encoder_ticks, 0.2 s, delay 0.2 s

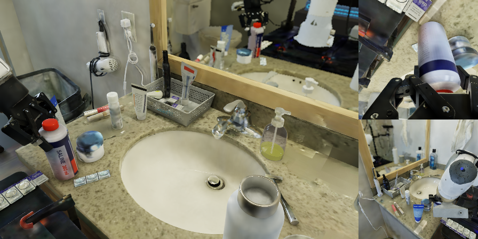R joints 17 -4 36 -160 -44 137 143, 268 194 110, 30 -44 -85, 81 58 0, 62. Camera 63 -366 523, 63 53 -57, 64 -76 0
2237,2004,2456,232,1549,3602,3679,62

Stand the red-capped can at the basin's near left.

2234,2008,2456,233,1544,3607,3682,22
